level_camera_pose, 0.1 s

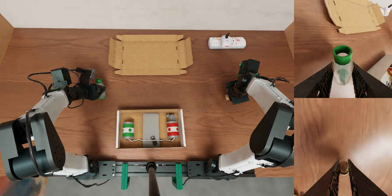R 426 739 268, 26 95 14, 23 8 -97, 20. L -210 717 293, 53 72 46, 85 -42 -32, 40. Camera 790, 1 95 32, 100 -1 0
R606685317526595514523508403020 L448679323553572546585458468040

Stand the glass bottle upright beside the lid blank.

R605684318515598514520511403008 L457674324561562549578460453028
